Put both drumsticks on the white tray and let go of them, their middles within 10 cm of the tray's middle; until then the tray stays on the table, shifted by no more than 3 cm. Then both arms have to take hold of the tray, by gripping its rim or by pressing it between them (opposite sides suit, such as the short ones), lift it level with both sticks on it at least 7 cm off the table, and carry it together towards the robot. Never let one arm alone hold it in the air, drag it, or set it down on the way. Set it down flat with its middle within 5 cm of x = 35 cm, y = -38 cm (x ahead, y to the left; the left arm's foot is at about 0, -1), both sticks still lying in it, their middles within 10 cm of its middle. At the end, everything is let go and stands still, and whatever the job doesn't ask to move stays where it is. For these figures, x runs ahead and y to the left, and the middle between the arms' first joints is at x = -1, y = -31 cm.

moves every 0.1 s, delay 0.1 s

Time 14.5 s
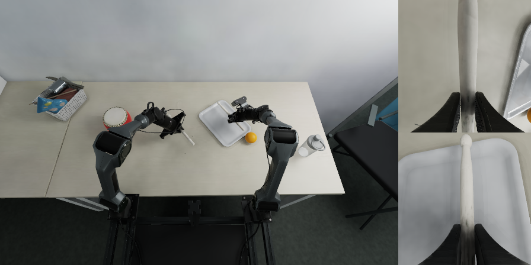C562 R545740403448576540578524557013 L482735379551584518567448553013

R499495502 L505496501502503498490
R499497502 L503496501
R499498501 L503496501
L502497500
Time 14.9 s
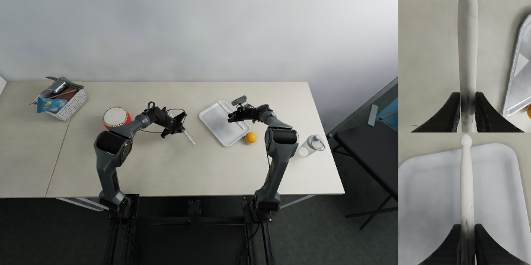C562 R545738403448575540578523558013 L484735379552583517568447550013

L502497500
L501497500
L501497500
L501498500
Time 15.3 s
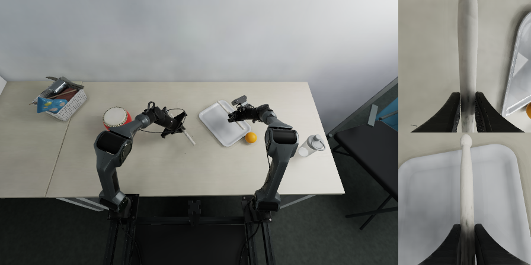C562 R545738403448575540578523558013 L484734380553583517568446550013

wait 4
R496508502
R492515503500498500490
R492521503
R495526503
R499525502
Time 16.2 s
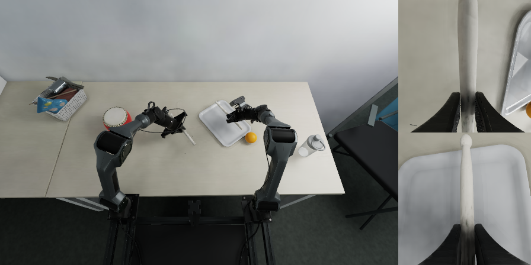C562 R543741403446575539576523561013 L484734379553583518568446549013

R501522501
R502517500 L509501503
R502514499 L519501506
R502512498498501499514 L531503510
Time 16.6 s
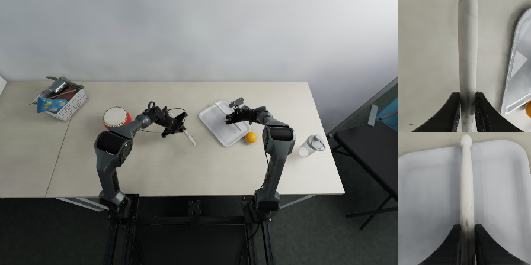C562 R543744405446574540576522561013 L486733380554583518568445548013

R502511497498501499510 L537507512
R502511497498501499507 L539510513
R502511498 L526509510
R501510497 L526509511
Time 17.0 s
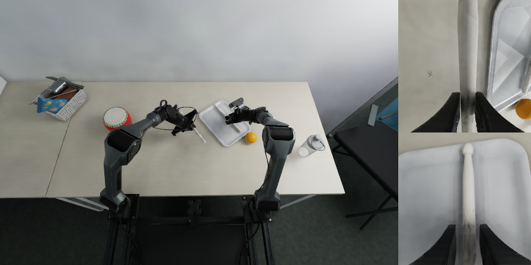C562 R543745405447574540576522561023 L499734382555582517568445548013

R500507497 L530509513
R500504498 L536510515
L527509509498499502490
R501494501 L528510508498499502490
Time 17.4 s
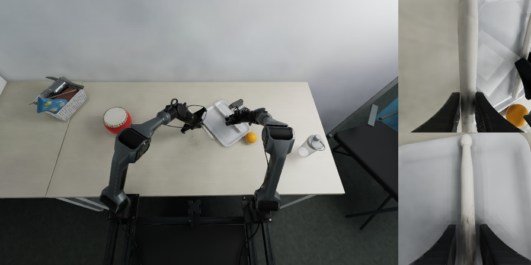C562 R543747404447575539577522560023 L510735387554582518568444548013

R502488502 L531510510498499502490
R503483503 L536510513
R502482503 L526510509
R508477509500500506500 L526511508
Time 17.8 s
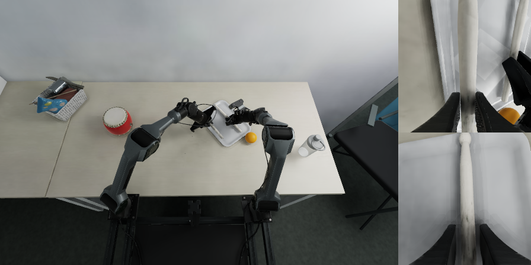C562 R543747404448576538577523559023 L521736389554582518568445549013

R516474515498500510500 L530512511
R522473519497501513500 L534512513
R517483512496500509500 L524511508499498503490
R517491510496500508505 L511516503499499503490
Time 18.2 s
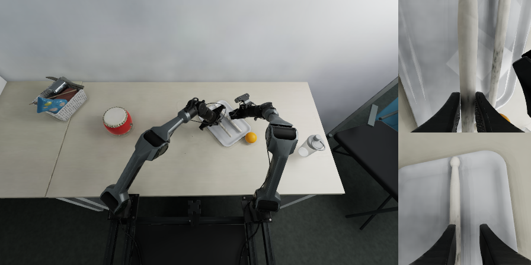C562 R548739409441571539576531558023 L532738393554582517568445549013

R517495510496499508505 L502519503499499503490
R517495511496499508500 L499520504
R517495509496500507500 L498519505
R513495507497500505500 L498516504
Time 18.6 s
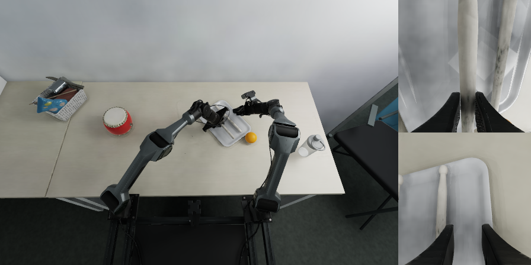C562 R554738413436567537573539556027 L535742392553584516569447550013

R510496505498499504500 L499513505
R507496503499499503500 L499510506
R507496503499499503500 L499511506
R507496503498499503500 L498512506
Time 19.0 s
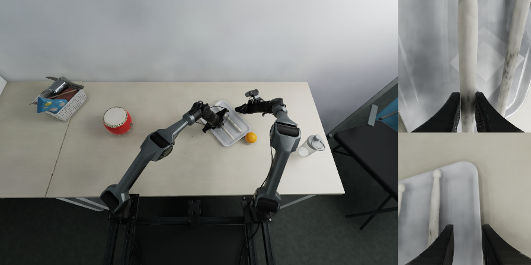C562 R556738415433565536571543555027 L535745392552584515569448550013

R508495504498499503500 L498512506
R509495504498500503500 L498514505
R508496502 L498514504
R505496501 L498512503
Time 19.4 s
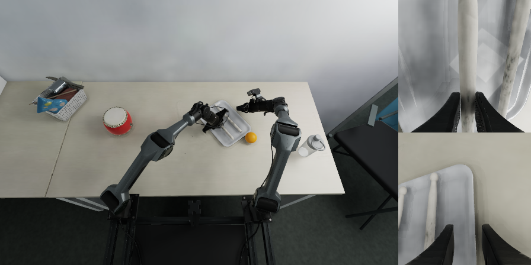C562 R558738416431563535570546554027 L535746393552584516569447550013

R503496500 L498510503
R502496499 L498508503
R502497499 L498508503
R502497499 L498508503
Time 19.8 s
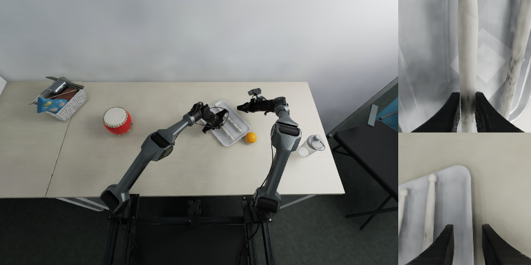C562 R559738417431563535570547553027 L535747393552584517569448550013

R502497499 L498507502
R502498499 L499505501
L499502501
hold
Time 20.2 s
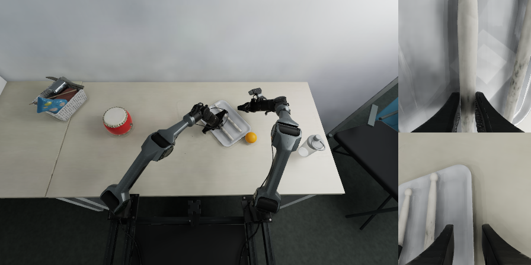C562 R559737416430563534570548554027 L535748393552584517569448550013

hold
hold
L500501500500500500514
L500500500500500500510
L500500500500500500507
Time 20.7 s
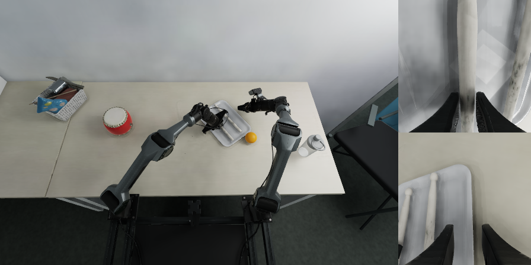C562 R559737416430563534570548554027 L535748393552584517569447550019

L498503498
L498503498
L498502498
L498502498
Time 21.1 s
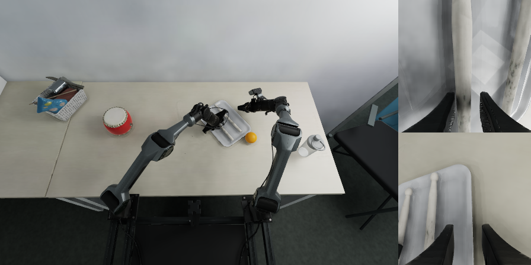C562 R559737416430563534570548554027 L535748393552583518568446549023

L498502498
L496497496
L493491494
L484482488500499501500
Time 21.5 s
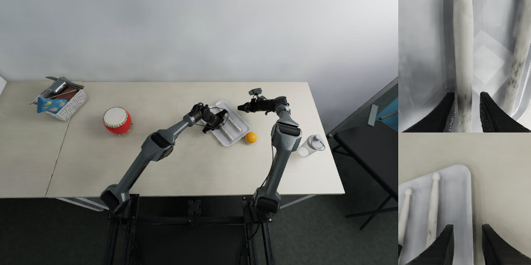C562 R559737416430563534570548554027 L535748393552584517569447550023

L476473483501498501500
L478475486503498500505
L484477493504498498505
L491481499505498497500
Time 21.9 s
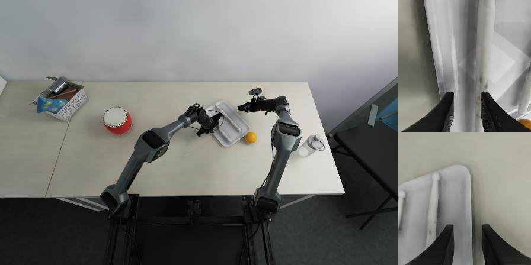C562 R559737416430563534570548554027 L526745385547587515572452551026

L494483501505498497500
L496484502505498497500
L497484503504498497500
L498483504504498497500
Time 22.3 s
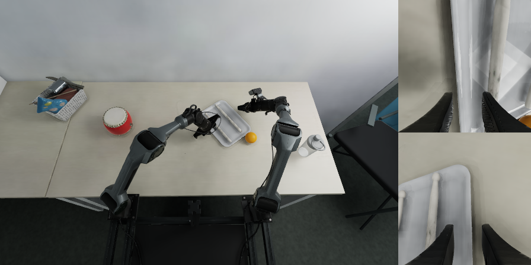C562 R559737416430563534570548554027 L522744383546587516572453551027

L498483503504498497500
L497484503504498497500
L499485505504498496500
L502485507504498496500
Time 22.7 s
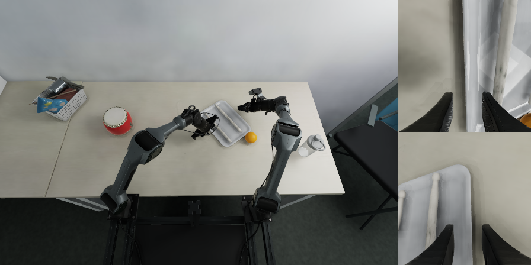C562 R559737416430563534570548554027 L520743381545588516572453551027

L504485508504498496500
L504485508504498496500
L504485508504498496500
L504485508504498496500
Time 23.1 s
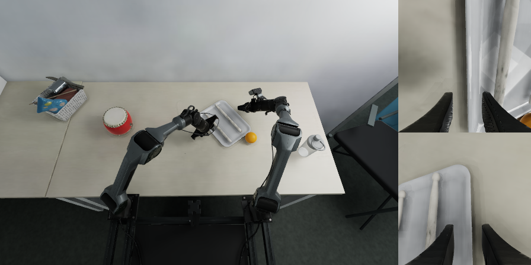C562 R559737416430563534570548554027 L520743381546587517572453551027

L504488507503499497500
L502492505
L502496503
L502497502
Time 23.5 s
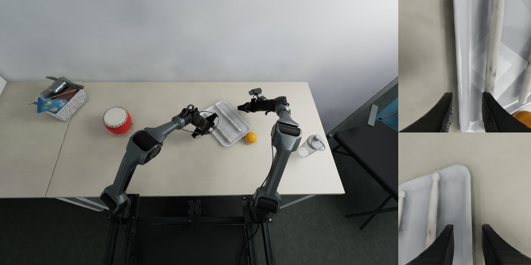C562 R559737416430563534570548554027 L521741383548586519570450551027

L501498501
hold
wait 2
R496509499 L498504502
R493518497500499500500 L494509504
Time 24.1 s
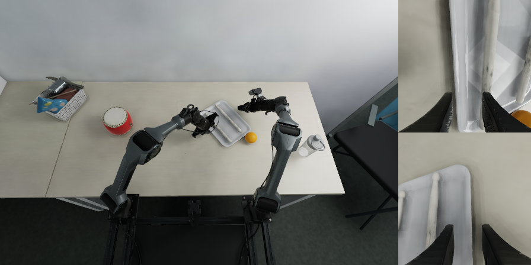C562 R559737416430563534570547554027 L521740383548585519570449550027

R491524495 L494516506
R491527495 L495522507
R491526495 L496527505
R492520496 L496526502
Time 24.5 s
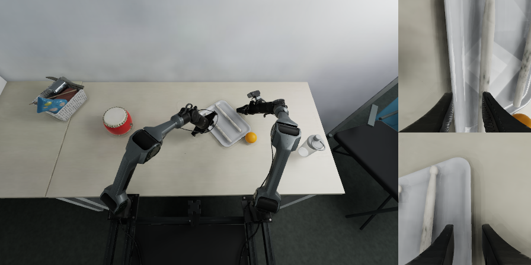C562 R558742415430563534569547555027 L520741386550584521569447549027

R493517497 L499521502
R494516497 L501517502
R495516497 L502516502
R495515497 L502515501
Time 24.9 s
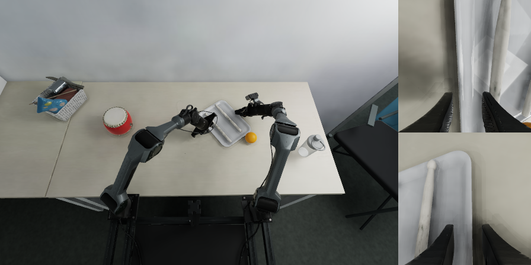C562 R557745414430563534569547555027 L520746387549585520569448550027

R496513497 L502515501
R496510498 L503516501
R497509499 L503514500
R497509499 L502512499
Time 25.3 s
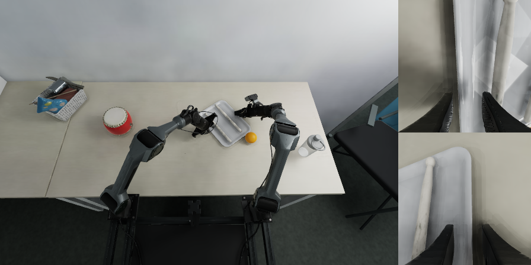C562 R556746414430563534569547555027 L521748388549585520569448550027

R497509499 L501510498
R498507498 L501509497
R499505499 L501509497
R499503499 L500508497
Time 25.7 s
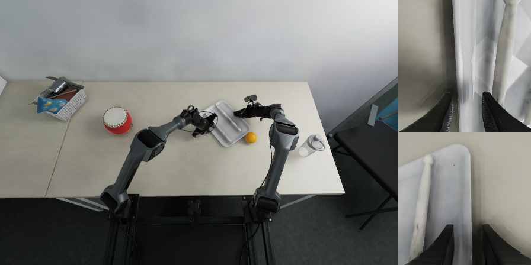C562 R556747414430563534569547555027 L521749388549585521569448550027

R499503499 L499508498
R500503499 L498508498
R500503499 L498507498
R500502499 L498507498
R500502499 L498506498
R500502499 L498506498
R500502499 L498506498
R500502499 L498506498
R500502499 L499506498
R498502498500499500494 L498505498499501501494
R496503496500499500494 L497504498499501501494
R496504496500499500490 L497505498499500501490
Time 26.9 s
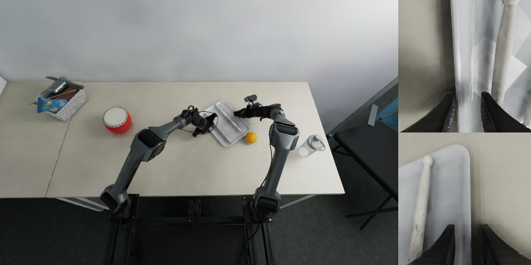C562 R556748414431563535570547555023 L521749389549584521569447550023

R496504496499499501493 L498505497499500501493
R496503496499499501481 L498505497499500501481
R497502497499499501484 L498504498499500501484
R497503497499499500488 L498503499500500501489
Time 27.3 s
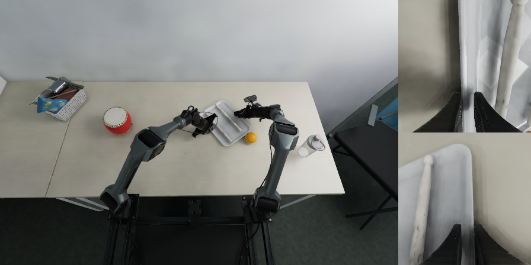C562 R555748414430562536570547554013 L521750389549585520569448550011

R497502497499498500488 L498503499500500501489
R497502497499498500488 L498503499500500501489
R497502497 L498503499
R498502497 L498503499
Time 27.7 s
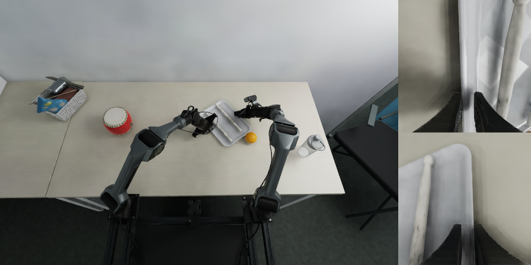C562 R555748414430562536570547554013 L521750389549585520569448550011

R498502497 L498503499
R498501497 L498503499
R498501498 L498503499
R498501498 L498503499
R498501498 L498502499
R498501498 L498503499
R496493499 L496493501
R495484501 L495484502
R494471503 L494471503
R492457504 L495457504
R493444504 L496445504
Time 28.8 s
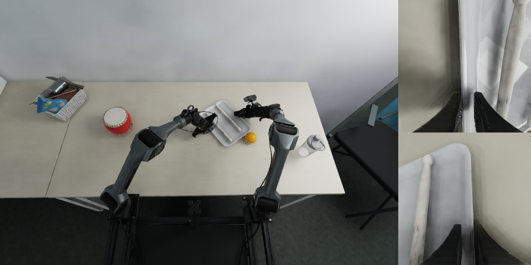C562 R555748413431564533570549552013 L521749388548586519569450551011

R495432506505498500490 L498436505
R492427501507498500490 L495433501504501499490
R488428495507498500490 L490434495504501499490
R479442484506498500490 L482447483504500499490
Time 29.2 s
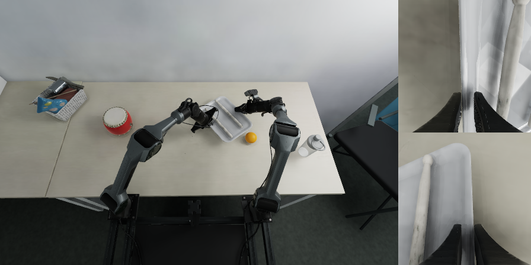C562 R554735413431565532571550550013 L519736388547586517570451552011

R472455475505497501490 L476460474503500499490
R476468479505497501490 L479473478503500499490
R476474480506498500490 L479480479505501498490
R474475478508498500490 L477482478506502498490
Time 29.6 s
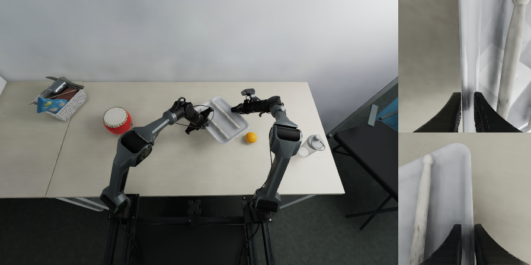C562 R546728405430565531570551550013 L512728380547587516570453554011

R478475482508499500490 L480482483506502498490
R476476481508499500490 L479483482506502498490
R474477479508498500490 L476484479506502498490
R477478483508498500490 L480484483506501498490
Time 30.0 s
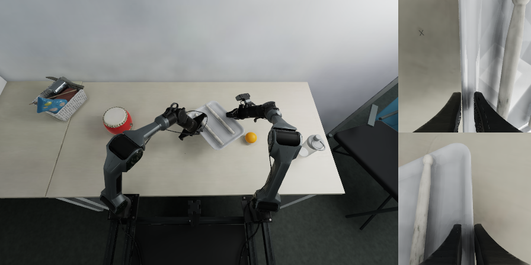C562 R539727397431565531570551550013 L505727372547587516570452553011

R478487484508498501490 L481493484506501498490
R478496483508498501490 L481501483506502498490
R483495488508498501490 L486500488506502498490
R488503495508498501490 L491508495506502498490
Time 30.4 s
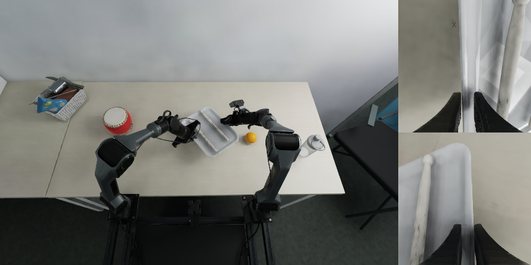C562 R532731389431566530570551550013 L498730364547587516570452554011

R492509500509498500490 L495515500507502498490
R494506503508498500490 L497511503506502498490
R496511504507498500490 L499515503505501499490
R498513505507498501490 L501516505504501499490
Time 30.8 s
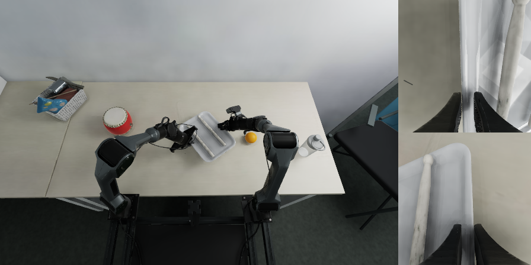C562 R530737387431565532570550550013 L495738361548586517569451553011

R498513506507498501490 L501517506505501499490
R499507506507498500490 L502510506504501498490
R499502506507498500490 L502506506504501498490
R499500506506498500490 L502503506504501498490
